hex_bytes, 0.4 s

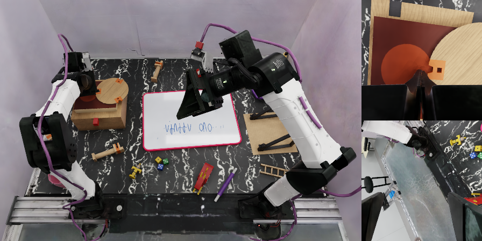R 24 540 347, -84 54 -2, 44 71 54, 91. L -357 790 605, -12 77 62, 98 0 20, 0. Camera 930, 1 86 51, 100 -1 0

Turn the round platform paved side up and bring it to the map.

8008008008008008000038CA71078C75F8048D0FFF
